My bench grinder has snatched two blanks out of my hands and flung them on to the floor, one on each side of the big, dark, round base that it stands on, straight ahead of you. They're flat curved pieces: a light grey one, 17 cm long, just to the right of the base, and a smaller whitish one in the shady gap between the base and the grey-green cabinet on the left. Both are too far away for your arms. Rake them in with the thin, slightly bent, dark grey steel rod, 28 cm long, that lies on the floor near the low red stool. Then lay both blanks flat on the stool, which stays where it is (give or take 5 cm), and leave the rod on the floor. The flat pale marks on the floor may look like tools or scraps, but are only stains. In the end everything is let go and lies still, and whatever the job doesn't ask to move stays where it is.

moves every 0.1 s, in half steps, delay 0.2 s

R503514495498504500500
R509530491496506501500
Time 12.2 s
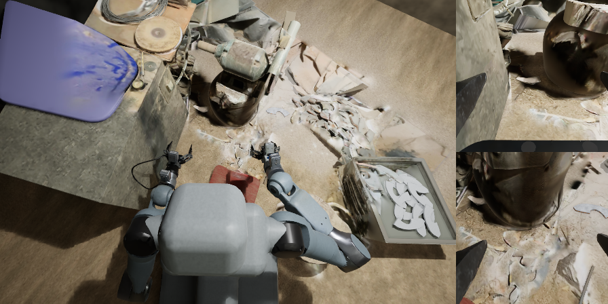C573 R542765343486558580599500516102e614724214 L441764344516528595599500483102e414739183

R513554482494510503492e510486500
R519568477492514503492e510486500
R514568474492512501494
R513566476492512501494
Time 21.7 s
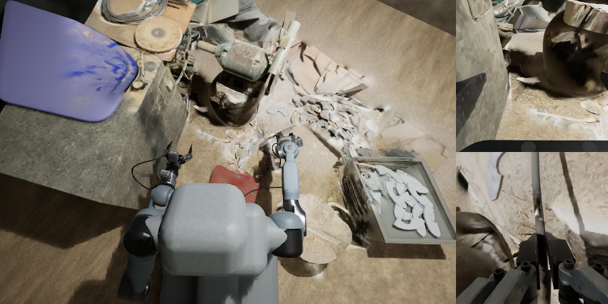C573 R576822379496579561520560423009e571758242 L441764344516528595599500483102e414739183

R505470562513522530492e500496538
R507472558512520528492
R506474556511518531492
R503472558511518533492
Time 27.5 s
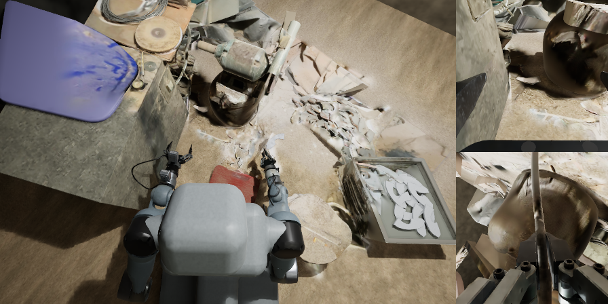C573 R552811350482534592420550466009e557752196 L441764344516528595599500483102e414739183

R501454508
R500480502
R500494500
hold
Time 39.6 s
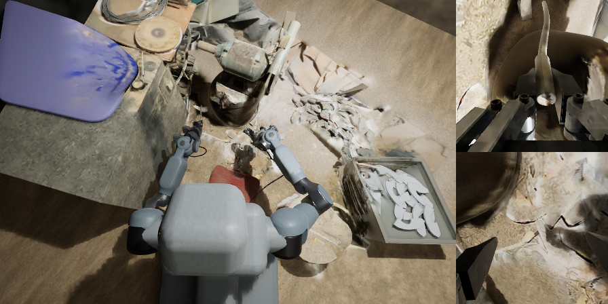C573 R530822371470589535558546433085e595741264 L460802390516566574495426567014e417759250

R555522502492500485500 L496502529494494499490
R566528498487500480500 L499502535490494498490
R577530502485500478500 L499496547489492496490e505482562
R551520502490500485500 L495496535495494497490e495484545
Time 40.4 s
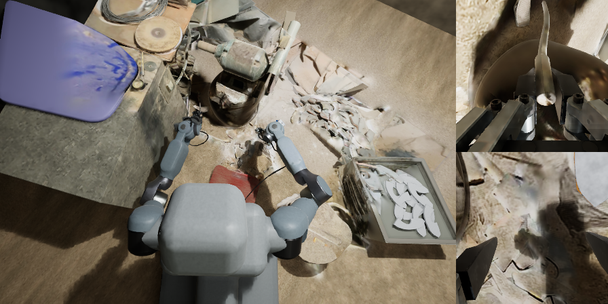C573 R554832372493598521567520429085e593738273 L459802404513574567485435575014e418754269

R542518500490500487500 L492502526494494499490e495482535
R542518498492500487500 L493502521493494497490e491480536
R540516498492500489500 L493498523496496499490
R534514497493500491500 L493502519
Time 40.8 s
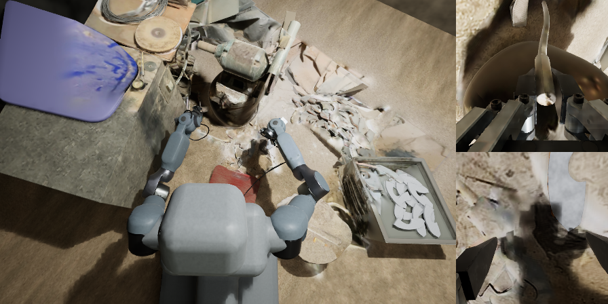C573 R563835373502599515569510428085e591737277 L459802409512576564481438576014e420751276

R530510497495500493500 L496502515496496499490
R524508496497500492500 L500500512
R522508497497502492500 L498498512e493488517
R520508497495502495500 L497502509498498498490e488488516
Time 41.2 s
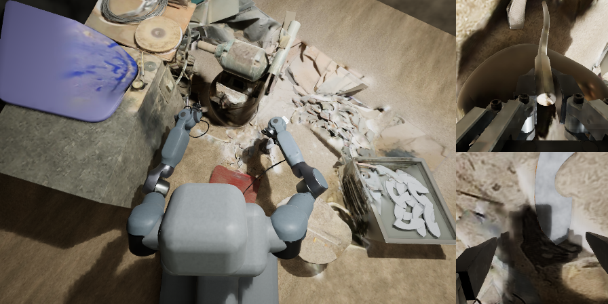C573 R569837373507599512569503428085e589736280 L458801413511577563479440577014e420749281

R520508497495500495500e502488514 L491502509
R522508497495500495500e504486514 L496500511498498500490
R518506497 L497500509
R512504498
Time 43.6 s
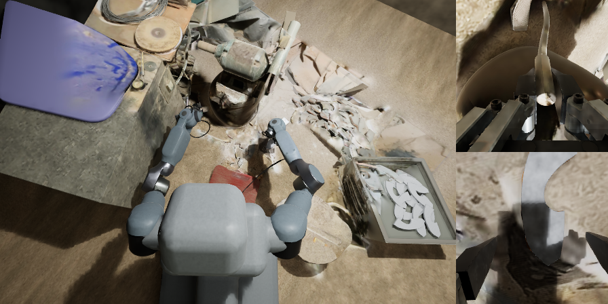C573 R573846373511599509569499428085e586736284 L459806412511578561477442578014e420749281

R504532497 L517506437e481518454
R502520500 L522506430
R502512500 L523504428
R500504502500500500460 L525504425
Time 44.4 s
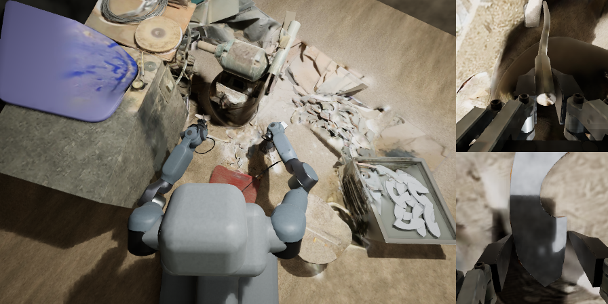C573 R574856372512599509570498428050e581737286 L466808386510578562478441578014e416756261

R500500502500498500460 L521504426
R502500502500500500460 L523504424
L522504422e521514428
L523504424e533514422
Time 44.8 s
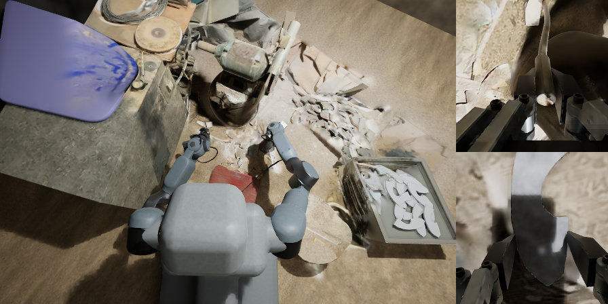C573 R573856372511599509570498428049e581736287 L470808374511578562477441578014e417759251

L525504423
R500490500 L521504424
R500480500 L523504424
R500460502 L523504424e529500423
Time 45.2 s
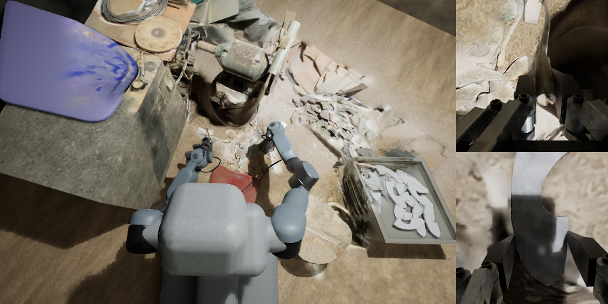C573 R574855372511599509570498428049e583736287 L475808359511578562477441577014e421761236

R498444502 L523504424e536498418
R497436505 L519490438
R493436505 L511474456
R493454505 L505462481
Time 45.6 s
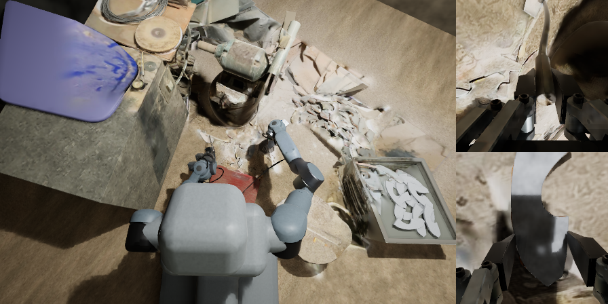C573 R574846371512599508569498428049e587734285 L479808345511578562477442578014e424761225

R495474505 L500460498e523502490
R498486502 L497464507e529504492
R500488502 L499472504
R500490502 L494478503
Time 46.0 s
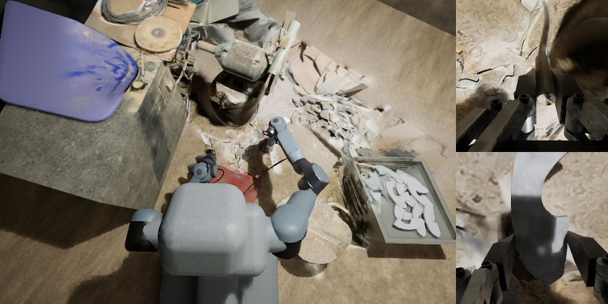C573 R573840372511599509570498428049e590733283 L480802343511578561478442578014e426760222

R500492502e509490505 L495482505
R500494502e509490505 L495484505
R503496504 L493484505e514502500
R499498504 L493482507e516502500
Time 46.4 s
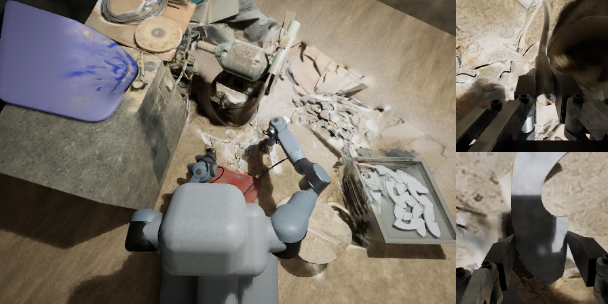C573 R573839372511599508569498428049e591732283 L480798343512578561477442578014e428761222

R499498504 L495482505
R498498502 L496488503
L497492505
L496496503
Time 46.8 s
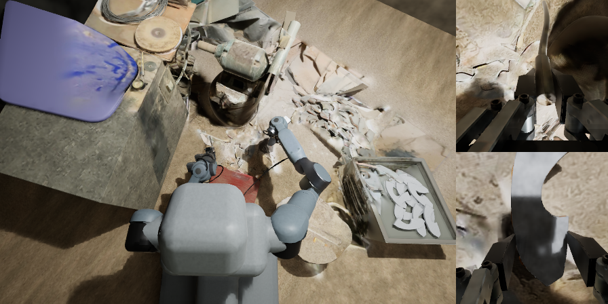C573 R574839372512599509569498428049e592731284 L480796344511578561477442578014e429761223

L496498503
L496498503
L496498501
L496498501
L496498501
L496498501
L496498501
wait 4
R495496491500496500490 L496504501499502504490
R491494479500494498490 L492508499500506510490
R484494460499490494490 L488516498501514518490
R476492447499486492490 L483524493500520526490
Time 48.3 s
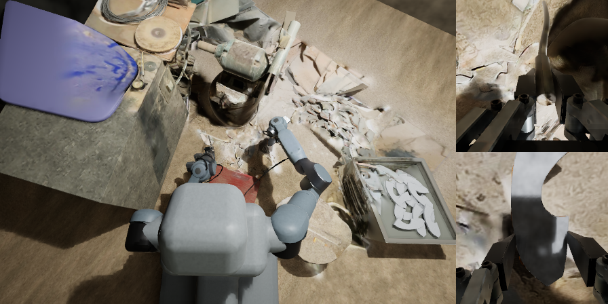C573 R573838371511599509571498429049e593731282 L478795344509578561480441578014e427761224

R468490436499482494490 L479526493501520530490
R465488432499480494490 L481526493501522530490
R477492453499488494490 L491520493499514518490
R473494454499488494490 L489518496499514518490e488498504
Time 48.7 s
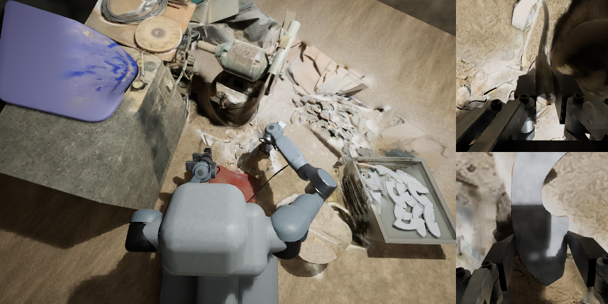C573 R568836361515598510577495436049e598732277 L473799343503579561500439579014e422760226

R473490443499484494490 L483520496500518524490e484496504
R476494447499486496490 L485520494499514520490
R476496447499486496490 L487520494501514520490
R473496439499484494490 L483522495502518524490
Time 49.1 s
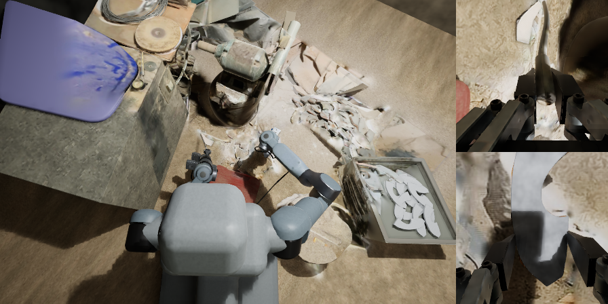C573 R563834351517598511582492443049e601731272 L470802343497579561518440578014e418760227

R476500447497486496490 L487520494499514520490
R474500447498486498490 L487520494499514520490
R475498441499484496490e518488485 L483520495500518524490
R476502447499486496490e515488492 L485520494499514520490
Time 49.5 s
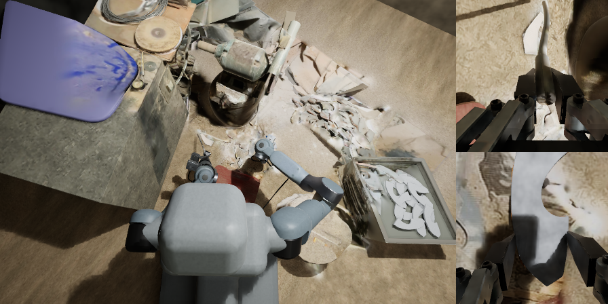C573 R558833341518597513587490451049e604731268 L466806342492578562534443575014e413759228

R475502445498486498490 L487520494499514520490
R475498443500484498490 L483522495500516524490
R478500449500486498490 L483522495499514520490
R473502443498486500490 L485522494501514520490
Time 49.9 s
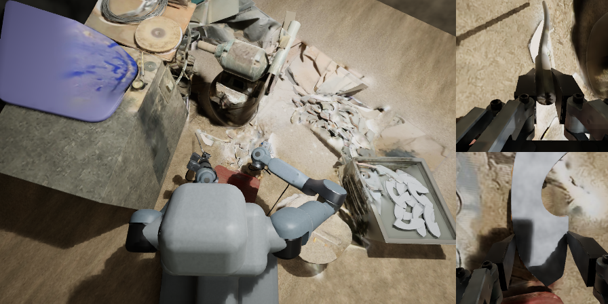C573 R553833331519597515591488460049e606730266 L463809341487576564550450570014e410757230

R475500439498486500490 L481522495502518526490e493496493
R477502445498488500490 L485522492499514520490e500500490
R475502445498488500490 L484526490497512521490
R475500441498486500490 L481526495500516524490
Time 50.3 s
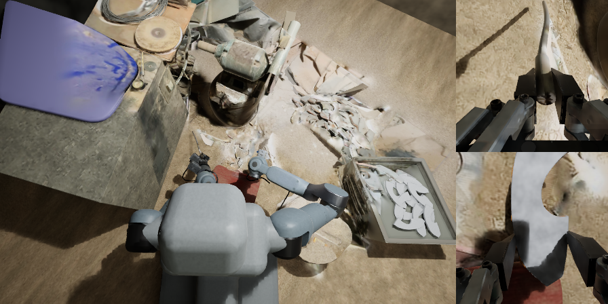C573 R548833320517597516594489469049e608729262 L459812341482572567565458563014e406756230

R477502445498488500490 L485524494499514520490
R477502445498488502490 L483526495499514520490
R475502439498486502490e509492493 L481528495500518526490e495498493
R476502447496490503490e506494497 L483528493499514520490e500498488
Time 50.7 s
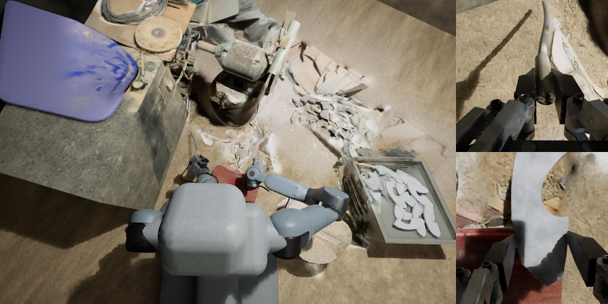C573 R543833310515597517597489477049e609729259 L455816340478570568576469557014e404755230

R474502447497488505490 L484536488499512518490
R473502443499488504490 L479536495502516526490
R477504443496490503490 L483534493499514522490
R475504443497490505490 L485536492499512520490
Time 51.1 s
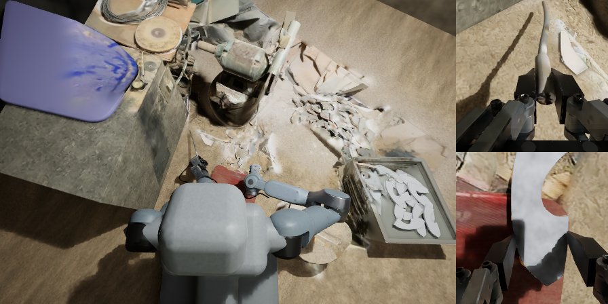C573 R537834298511598517599492486049e611729257 L451822339474564572587483546014e403755229

R471504442499488506490 L481538497499516522490
R477506445497490505490 L483536493499512518490
R480512450497492505490 L488548490500508514490e509504495
R479516453499492504490 L495562491500508512490e521510493
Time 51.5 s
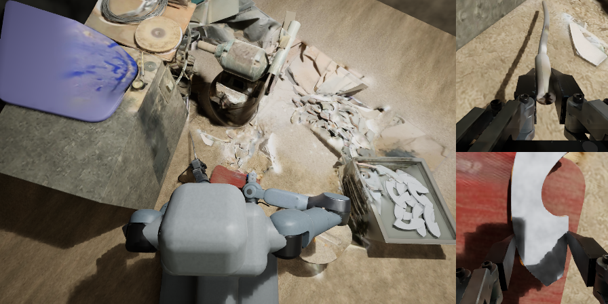C573 R533834289507599516600495492049e611729255 L448827338473561574592494539014e402754230

R483522454497492505490 L495582481497504507490
R485524468497494505490 L495580483
R496520484 L498564484
R498520486 L498558486
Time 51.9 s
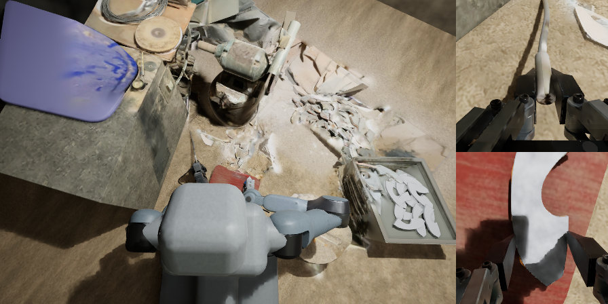C573 R528837281502599515600498497049e611730252 L448839337473559576594499535014e405755230

R498522490 L498560488
R499520494 L498550490
R502516498 L497534492
R500508500500498500520 L497518494498498502523
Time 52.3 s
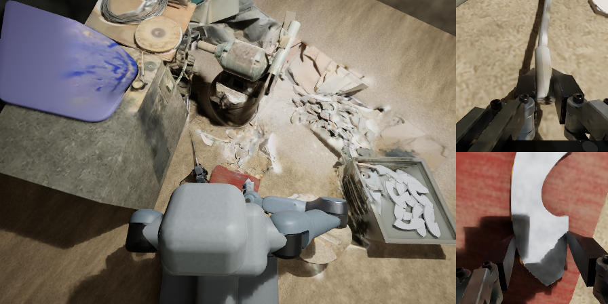C573 R528841279502599514600499498049e610731252 L448849335473559576594499535014e409757230

R502504498500498500520 L497510496498498502523
R502502498500498500518 L500504498500500500519
R502502498500500498506 L500502500500500500506
hold
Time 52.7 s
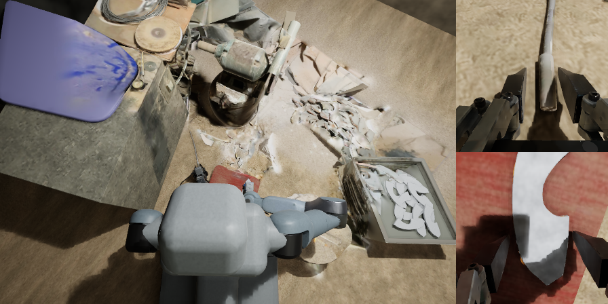C573 R527843279501599514600499498065e609732252 L448852334472559576594500535032e411758231

hold
hold
R504502499
hold
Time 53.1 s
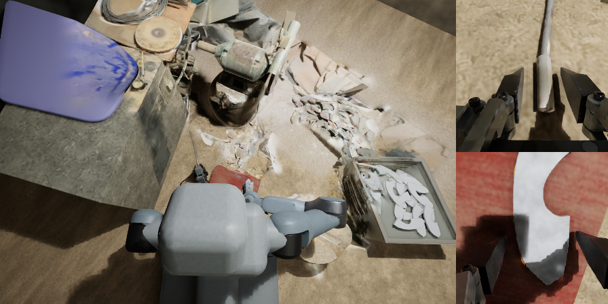C573 R528843279502599514600498498068e610732252 L448853334472559576594500535035e411758231

hold
R502488498 L502488500
R502476498 L500476500
R498454500 L502454500
R499440504 L500440498
R497446507 L502444502
R497460507 L503458504
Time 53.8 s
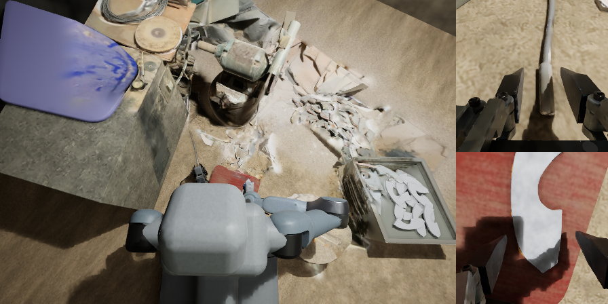C573 R528837278503599514600498498068e611730252 L448847334471560575594501535035e409757230

R497478505 L500478502
R499490504 L498490500
L496498501
hold
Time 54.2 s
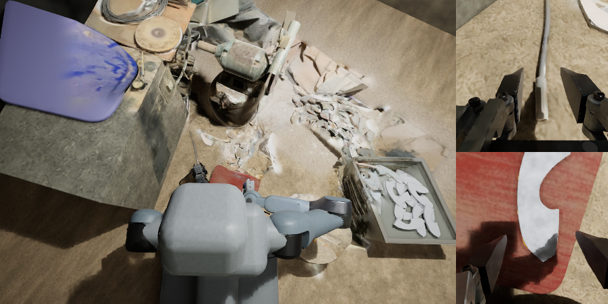C573 R528830278502599514600498498068e612728252 L448840334472559575594500535035e406756229

hold
hold
hold
hold
hold
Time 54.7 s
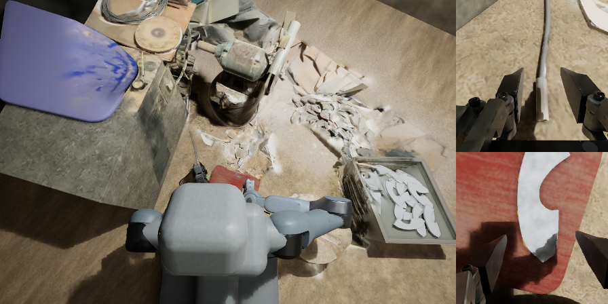C573 R528830279502599514600498498068e612728252 L448840334472559575594500535035e406756229

hold
R509496503 L502496512496498499517
R515492508 L506494523491498495517
R524486513 L512486553484494490529
R526482514 L517482572480490487520
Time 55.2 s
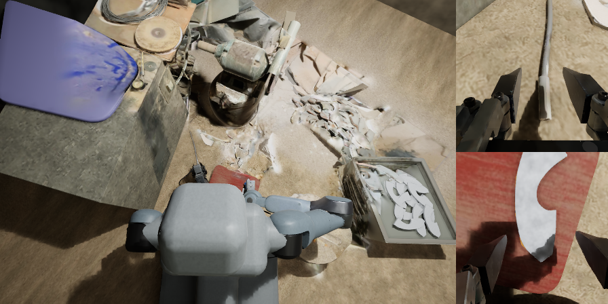C573 R530830279502599514600498498068e614726252 L448841335471562573593501536049e406756231

R520486511 L514476565488492490513
R522484513 L514482563488492490520
R531480516 L515496558478490487518
R531482518 L512486567484490488513
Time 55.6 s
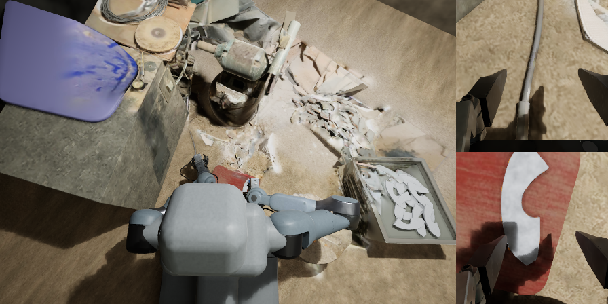C573 R534826281502599514600498498068e618721251 L450840345473574562591500541072e410758240

R529480520 L509488570484490490500
R535476519 L512500565476490489500
R535480519 L510492565482492491500
R533480519 L506490566484490490500
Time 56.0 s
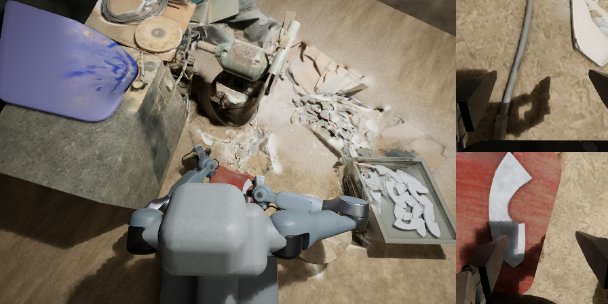C573 R541823284502599514600498498068e621715250 L453839356476583550589499546085e416759249

R533480517 L510500555480490489500
R533480519 L512492563482492491500e525478587
R516488512 L502494538489494496500e503480562
R513490508 L499496531493496497500
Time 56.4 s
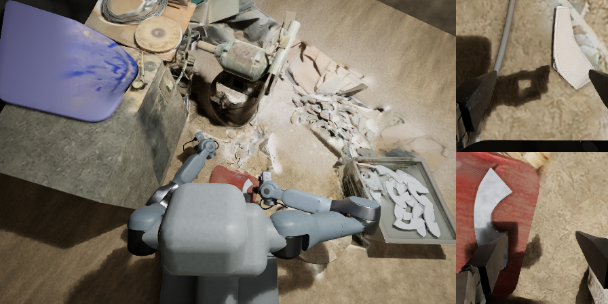C573 R548819287502599514600498498068e625707248 L456839368480591536586498551085e424758263

R513490508 L506502523491498495500
R518490509 L506496529491496495500
R511492508 L506494527491496497500e502476550
R509494507 L505496519493498497500e493476546
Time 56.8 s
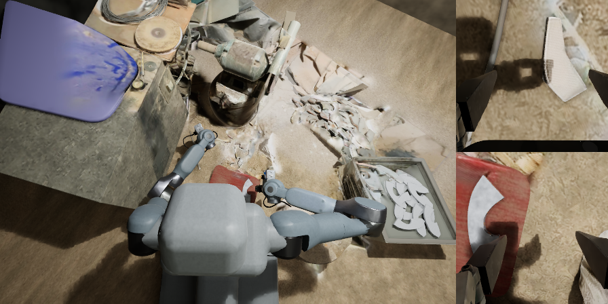C573 R552817289502599514600498498068e627703247 L457838374482594529584499554085e426754274

R507496505 L497496521496500501500
R507496505 L500498516496498499500
R507494505 L508498515495498497500
R507494505 L509498517495498497500e497478535
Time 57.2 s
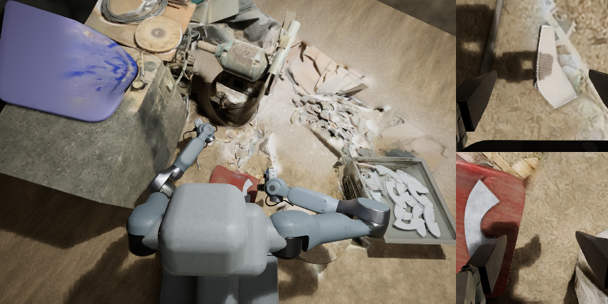C573 R554816290502599514600498498068e628701246 L457838378483595525583500556085e426750281

R505496503 L504498512e492480528
L495496509
hold
hold
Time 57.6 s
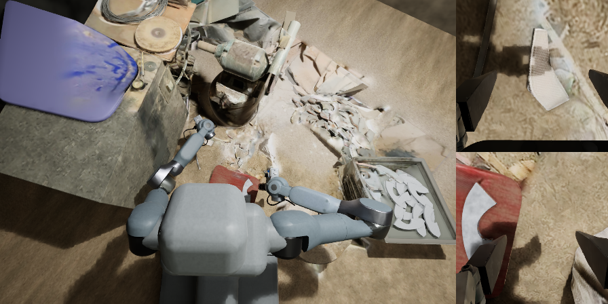C573 R556815291502599514600498498068e628699246 L458838380485596523583500556085e426748285

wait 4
L500508500
L500518500
L496540503
L494556503e511490519
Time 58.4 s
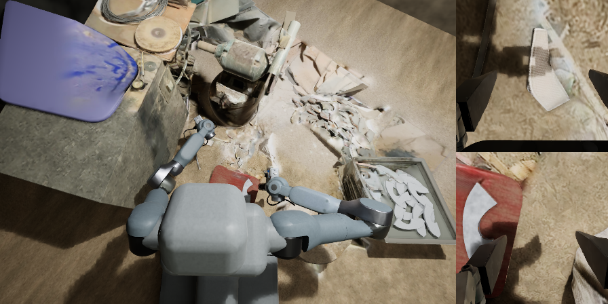C573 R555815291502599514600498498068e628699245 L458839380485596523583500556085e427747286

L490560500e511488521
L488556502
L492542501
L492532501
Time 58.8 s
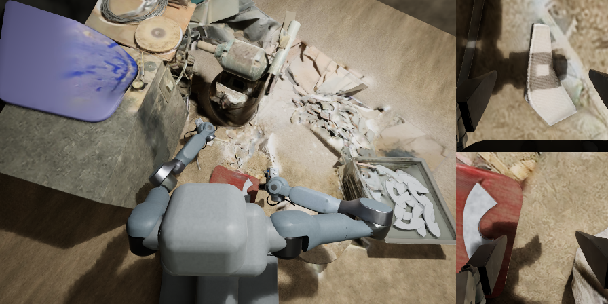C573 R555815291502599514600498498068e628699245 L458849380485596523583499556085e429746288

L492520501
L496512501
L498506502500500500460
L500502502500502500460e495492509
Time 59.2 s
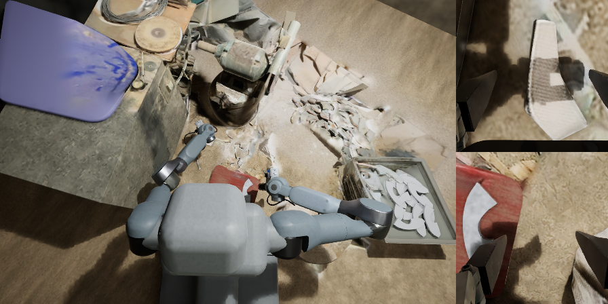C573 R555815291502599514600498498068e628699245 L457855381485596523583500556085e432745290

L498498502500502500460e493494507
L497504496500502500460
L499506494498500500460
L499506494498500500468
